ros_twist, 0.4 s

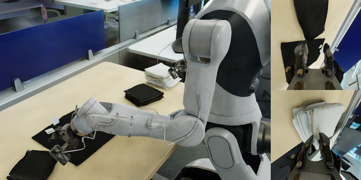R 385 -321 90, 70 -7 -71, 71 -7 70, 16. L 437 536 93, 66 27 -70, 65 27 71, 50. Camera -241 953 740, 51 -71 -48, -82 -58 -1

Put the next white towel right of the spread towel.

right_twist: {linear: {x: 0.007, y: 0.008, z: 0.081}, angular: {x: 0.00, y: 0.01, z: 0.05}}
right_gripper: {position: 0.000}
left_twist: {linear: {x: 0.000, y: 0.000, z: 0.000}, angular: {x: 0.00, y: 0.00, z: 0.00}}
left_gripper: {position: 0.050}
